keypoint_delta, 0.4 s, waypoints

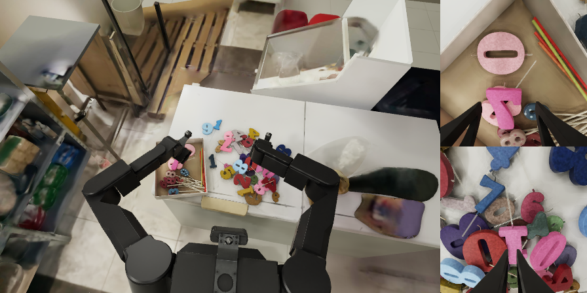R 207 1079 496, 10 99 10, 92 -6 -40, 9. L -178 1068 513, 11 97 20, 81 2 -59, 64. Camera 1140, 1 89 47, 100 -1 0

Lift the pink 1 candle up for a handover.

R501496499504500499496501503 L494491501499499506504499499
